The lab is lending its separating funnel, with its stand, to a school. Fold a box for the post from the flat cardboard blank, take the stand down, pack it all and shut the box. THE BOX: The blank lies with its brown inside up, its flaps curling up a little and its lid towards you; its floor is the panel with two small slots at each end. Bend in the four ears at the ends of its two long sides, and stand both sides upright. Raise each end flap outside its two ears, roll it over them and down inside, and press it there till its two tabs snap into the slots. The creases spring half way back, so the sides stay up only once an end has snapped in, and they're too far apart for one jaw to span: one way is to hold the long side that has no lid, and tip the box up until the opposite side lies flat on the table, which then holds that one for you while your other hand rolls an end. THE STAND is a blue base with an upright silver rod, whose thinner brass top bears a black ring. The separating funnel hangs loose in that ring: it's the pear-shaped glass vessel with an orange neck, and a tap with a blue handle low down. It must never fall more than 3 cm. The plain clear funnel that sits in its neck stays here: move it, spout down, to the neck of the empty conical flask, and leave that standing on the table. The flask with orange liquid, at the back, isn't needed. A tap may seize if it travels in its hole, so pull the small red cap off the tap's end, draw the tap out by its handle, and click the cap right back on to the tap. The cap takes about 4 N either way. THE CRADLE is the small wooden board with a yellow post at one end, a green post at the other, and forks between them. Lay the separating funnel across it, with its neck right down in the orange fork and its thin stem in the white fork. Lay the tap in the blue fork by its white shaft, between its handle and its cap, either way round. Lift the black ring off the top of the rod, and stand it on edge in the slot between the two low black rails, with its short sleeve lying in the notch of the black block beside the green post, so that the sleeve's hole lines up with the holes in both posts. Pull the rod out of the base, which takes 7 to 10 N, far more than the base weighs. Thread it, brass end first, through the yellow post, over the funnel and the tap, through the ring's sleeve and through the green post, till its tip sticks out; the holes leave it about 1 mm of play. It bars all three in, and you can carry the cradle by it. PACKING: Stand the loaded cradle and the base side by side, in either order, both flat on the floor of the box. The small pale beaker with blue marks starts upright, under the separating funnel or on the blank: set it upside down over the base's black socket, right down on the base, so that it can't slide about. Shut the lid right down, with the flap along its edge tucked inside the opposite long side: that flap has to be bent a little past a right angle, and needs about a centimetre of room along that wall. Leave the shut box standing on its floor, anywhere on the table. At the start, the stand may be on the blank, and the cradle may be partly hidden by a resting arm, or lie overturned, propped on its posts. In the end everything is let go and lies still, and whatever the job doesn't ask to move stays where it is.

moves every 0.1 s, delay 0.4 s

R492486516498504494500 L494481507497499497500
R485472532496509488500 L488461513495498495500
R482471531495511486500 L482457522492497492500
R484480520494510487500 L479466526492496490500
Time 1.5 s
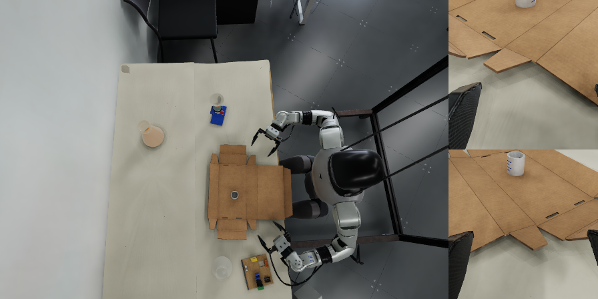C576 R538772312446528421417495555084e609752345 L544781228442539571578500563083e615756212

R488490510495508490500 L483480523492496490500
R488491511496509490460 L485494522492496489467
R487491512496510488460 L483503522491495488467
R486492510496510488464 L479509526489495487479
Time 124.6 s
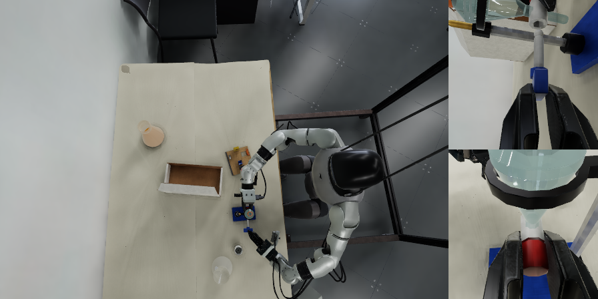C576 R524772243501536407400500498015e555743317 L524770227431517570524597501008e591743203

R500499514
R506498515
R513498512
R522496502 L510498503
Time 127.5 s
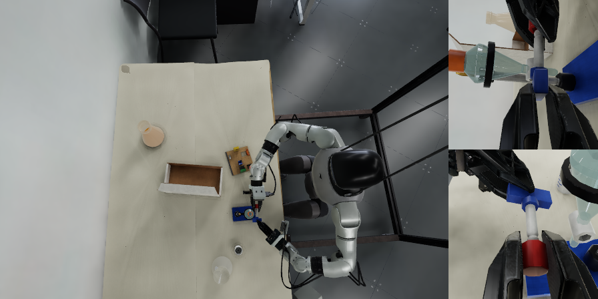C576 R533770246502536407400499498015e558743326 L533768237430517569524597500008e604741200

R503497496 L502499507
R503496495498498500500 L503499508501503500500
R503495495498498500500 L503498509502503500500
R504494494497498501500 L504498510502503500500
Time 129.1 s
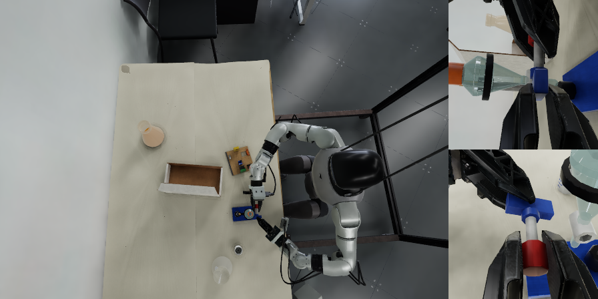C576 R533770246502535406400500498015e558743326 L533768240430517569524597500008e605742201

R499501502501501500517
R499500501500500500517
R499501501501500500512
R498501501 L499500498
R498501501 L499500498
R498501501
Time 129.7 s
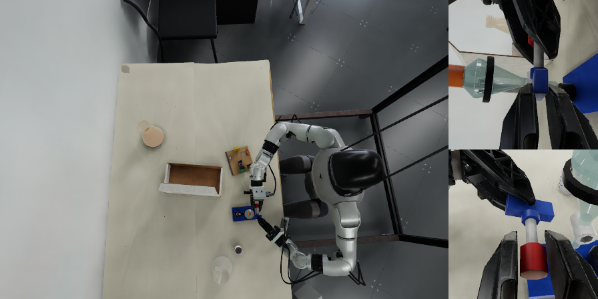C576 R533770246502535406400499497025e558743326 L534768240431517570524597500008e605742201

hold
R499499505504501500500 L499501499500499491500
R499499508509501500500 L500502499500499483500
R501498511511500500500 L500500501501500479500
R502499510511500500500 L501499503502501480500
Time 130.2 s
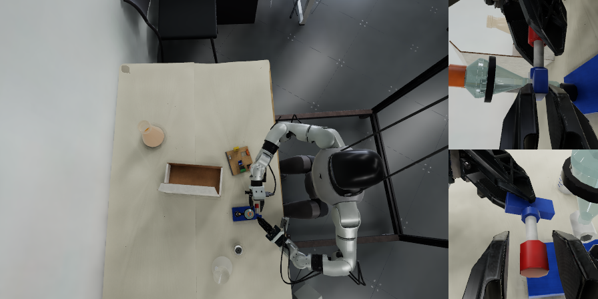C576 R533770246502536407400500498031e558743326 L534767240430517570524597500008e605742201

R502501508508500499500 L500499503502500485500
R501500507508500499500 L501500502501500485500
R500500507508500500500 L500500502501500485500
R500499508508500500500 L500499501501500485500
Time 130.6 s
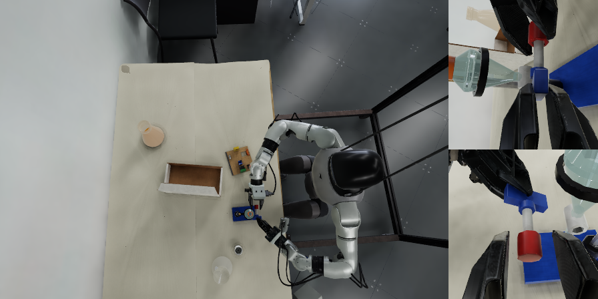C576 R533769249501544410400499498031e557740327 L533768239434530569541591500008e604739199

R501501505505501500500 L501499502501500482500
R500501503 L501500501500500479500
L500500501501500477500
L501501501501500476500
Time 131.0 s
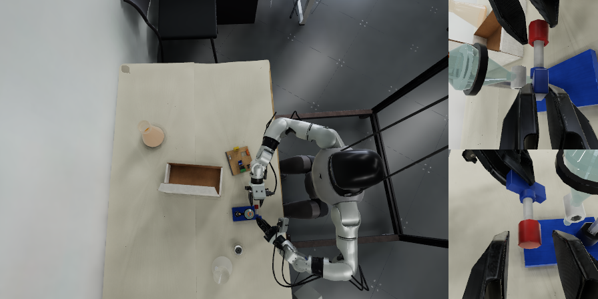C576 R533769251502553415400499497031e555736328 L533768240440541569557582501008e602735198

L501501500501500476500
L501502498500499475500
L501503498500499475500
L501503499500499475500
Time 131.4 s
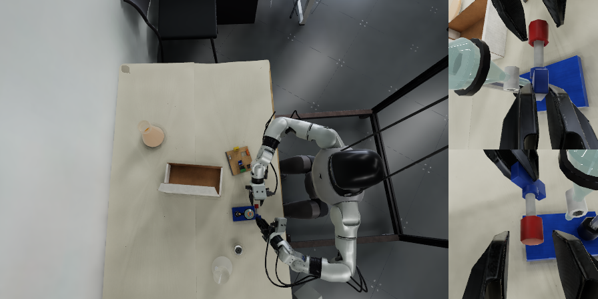C576 R533769252501555417400499498031e555735329 L534768240452554569575566501008e599733198

L501503499500499475500
L501502498500499476500
L501502498500498476500
L500502497500498476500
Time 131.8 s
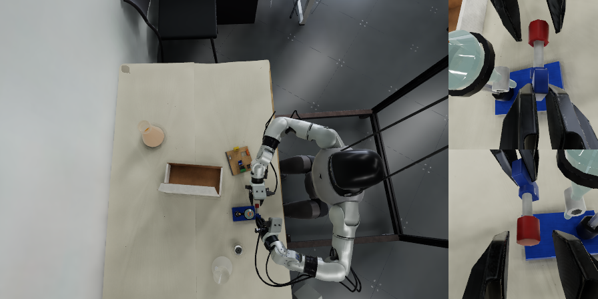C576 R533769252501555417400499498031e555735329 L534768240468564570589545500008e594732198

L500502497500499484500
L499501497499499492500
L500500498
L498498500
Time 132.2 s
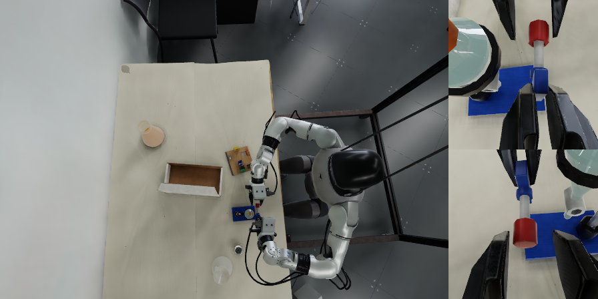C576 R533769252501555417400499498031e555735329 L534768241487570570598518501008e588732200

L498498501
L497498500
L498498500
L498499500
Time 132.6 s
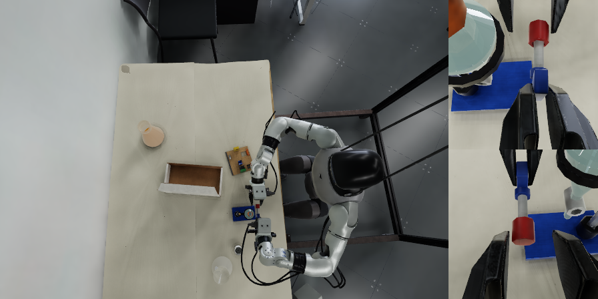C576 R533769252501556417400499498031e555735329 L535769240496571570600503502008e584733202

hold
hold
hold
hold
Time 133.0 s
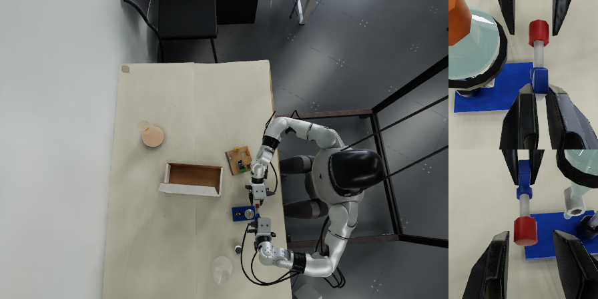C576 R533769252501556417400499498031e555735329 L534768240496571570600504502008e584733202

hold
R502501498499500498500
R503502495497500497500
R503501495497500498500
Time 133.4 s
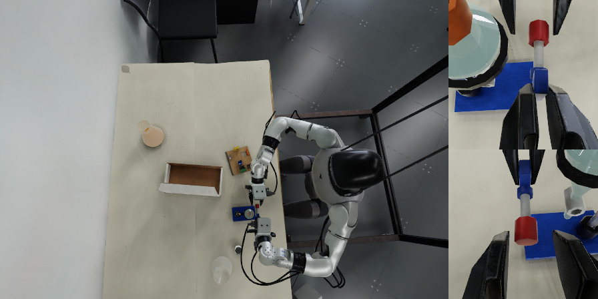C576 R533769252501555417400499498031e555735329 L534768240496571570600504502008e584733202

R501500496
R499498498
R500499499
R500499499500500500476
R500499499500499500476
R500499499500499500486
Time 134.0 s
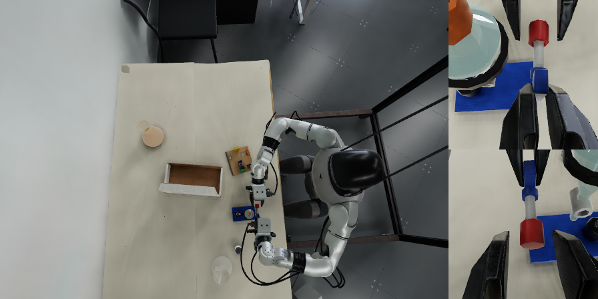C576 R534770251502554416400501498031e555736328 L534768240496571570600504502008e584733202

R499499499500500500492
R499499499500500501492
R499499499500500501492
hold
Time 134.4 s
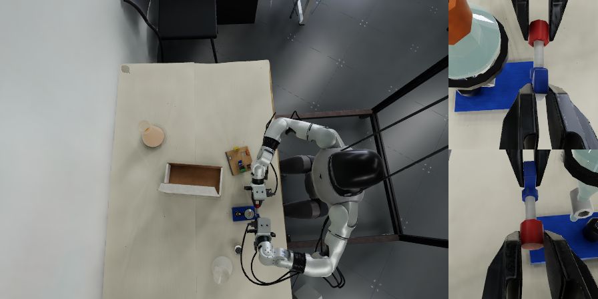C576 R534770251502554416400502498016e555736328 L534768240496572570600504502008e584733202

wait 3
L500500500501500500512
L500500500501500500512
L500500500500500500509
R500501502
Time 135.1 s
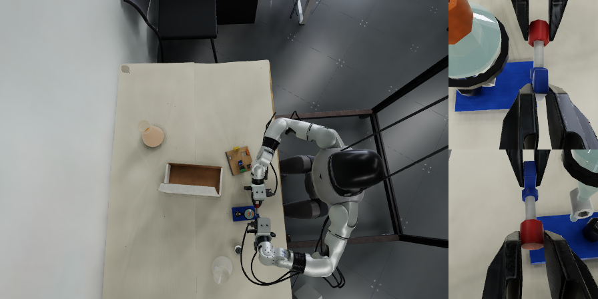C576 R534770251502554416400502498016e555736328 L534768240496572570600504502008e584733202

hold
R500501502
hold
R500501515500501499490 L501499486501499500500
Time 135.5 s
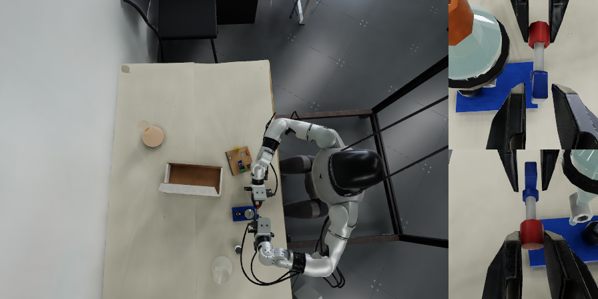C576 R534769250502553415400501498016e555736328 L534768240496571570600504502019e584733202

R499501530500502499490 L500499471
R497498536499508499490 L498499467504494500515
R497493532498512500490 L496500470507489501514
R497490529498517500490 L497501477511485501508
R495490530499520500490 L495500479512482502500
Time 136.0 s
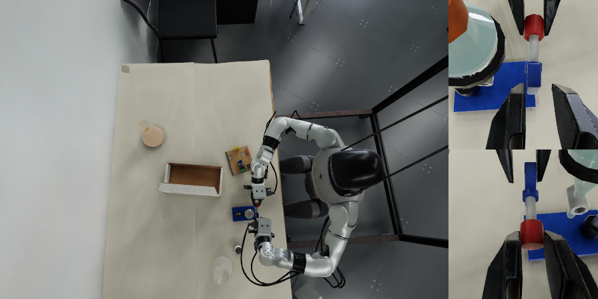C576 R533770254501555416400501500016e556736330 L535768239497571570600504501019e584733202

R494491531499521499490 L493499480513481502500
R494491531499522499490 L493498481513480502500
R493491532499522499490 L492498480513480502500
R493491532498522499490 L493499480513480502500
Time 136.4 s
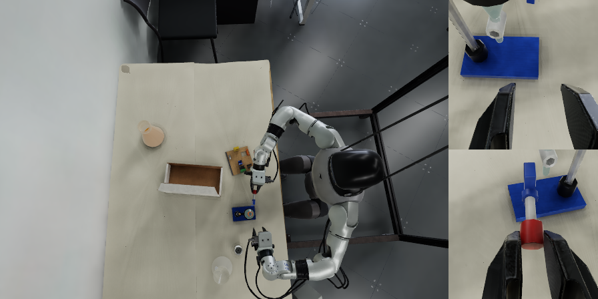C576 R531769267487555417401500516016e563733341 L534769229488565575599502515033e587734201

R492491532498522499490 L494498486509487503500
R492490532498522500490 L497499493505493502500
R492491530499521500490 L498498497
R492493529499521500490e517492509 L500500498
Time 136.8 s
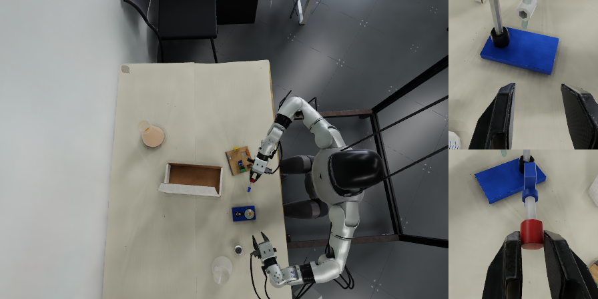C576 R528767280466556424409500542016e570729349 L533770223469553579593499537033e592735200

R493496525499519500490e514495506 L500501498
R493496525499519500490 L500501498
R491498525499520501490
R492503526499523500490
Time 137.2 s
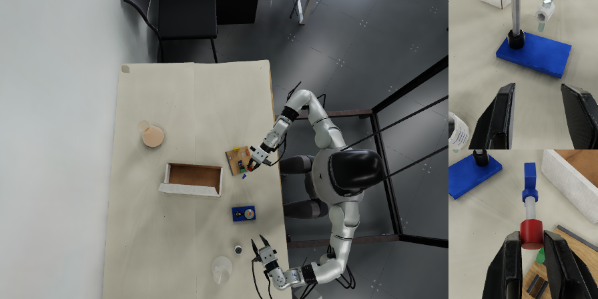C576 R526765290449556435421500562016e576725354 L532769220462547579590498544033e593736200

R494509518499521499490
R496513511500518499490
R498518506500515499490
R500521506501515498490
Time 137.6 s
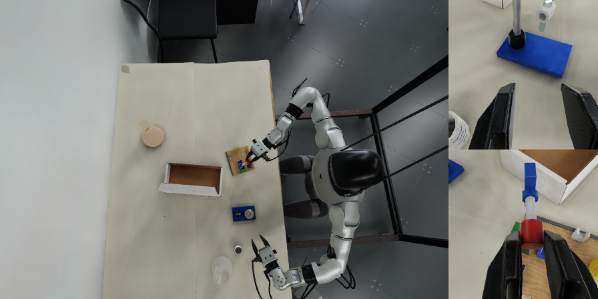C576 R523764300433555450440500580016e581723356 L532769220461547579589498545033e593736200

R500522505502512499490
R500522504502509499490
R500520504502506499490
R501518503502504499490
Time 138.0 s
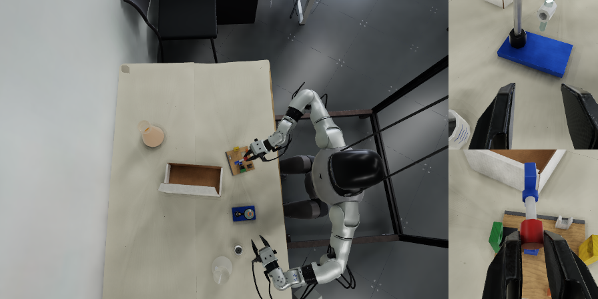C576 R522767303424555464458502591016e581728355 L532769220461547579589498545033e593736200

R502516503502503499490
R502514502502503499490
R502513502502503499490
R502513502501503499490
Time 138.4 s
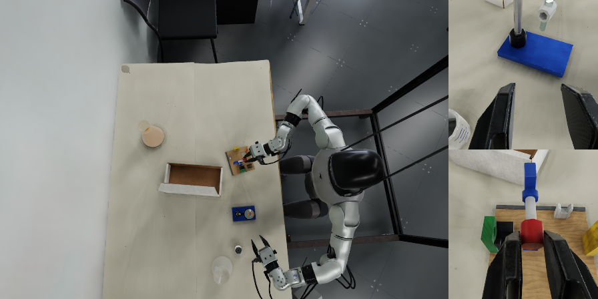C576 R521773303422555472467502594016e580735353 L532769220461547579589498545033e593736200

R502512502
R502509502
R502507502
R503505502
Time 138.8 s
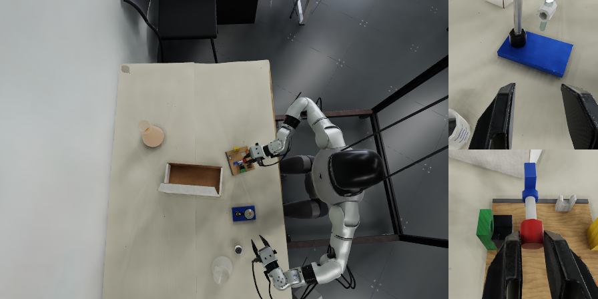C576 R521777302421556475470501595016e580738352 L532770220461547579589498545033e593736200

R503504502
R503504502
R503504502
R502503501
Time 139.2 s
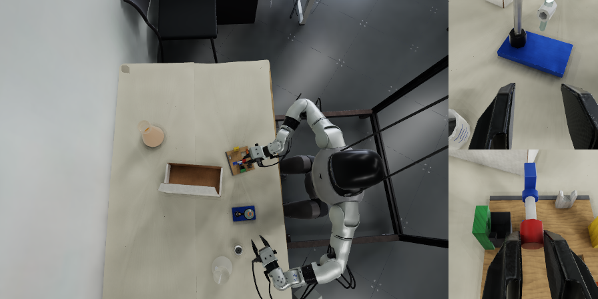C576 R521778303420556476471501596016e580739351 L532770220461547579589498545033e593736200

R501502501
hold
hold
hold
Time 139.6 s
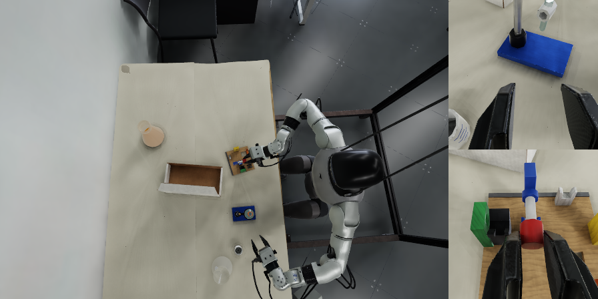C576 R521779303421556476472501596016e580739351 L532770220461547579589498545033e593736200

hold
R500504501
R500508500
R500508500
R500508499
R500507499
R500508498
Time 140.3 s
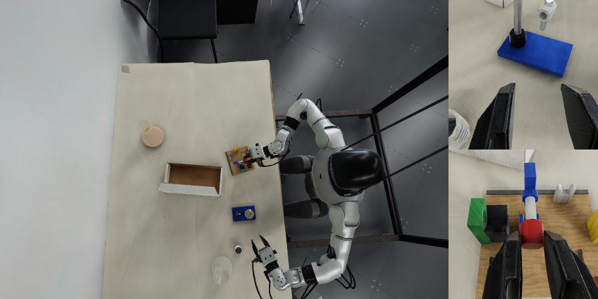C576 R521780303421556477472500596016e580739351 L532770220461547579589498545033e593736200

R500508498
R500506499
R501503499
hold
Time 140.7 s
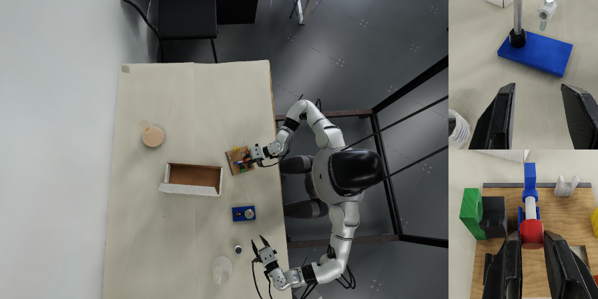C576 R521783304421556477472500596016e581741351 L532770220461547579589498545033e593736200

hold
hold
hold
hold
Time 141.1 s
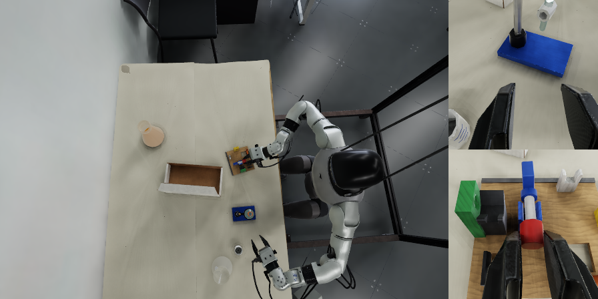C576 R521784304421556477472500596016e581742350 L532770220461547579589498545033e593736200

hold
hold
hold
R500500499500500500514
R500500499500500500508
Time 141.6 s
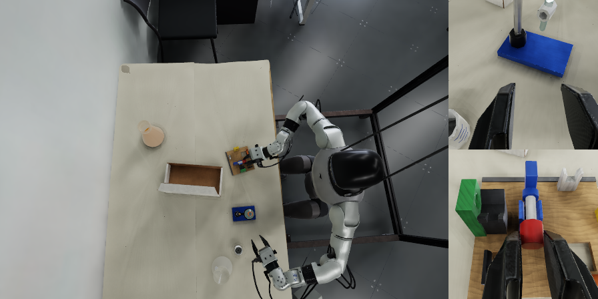C576 R522785303421556477472500596016e581742350 L532770220461547579589498545033e593736200

R500500500500500500505
hold
hold
hold
hold
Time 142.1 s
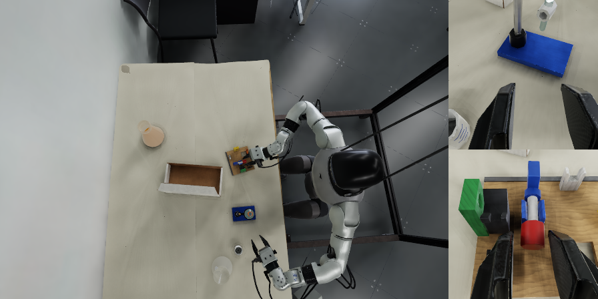C576 R522785303421556476472501596025e581742350 L532770220461547579589498545033e593736200

hold
R503482502
R507464503
R508458501497494503528
R507462495494487506528
R505471482492485508516
R504474467492485508500
R503482469494489507500
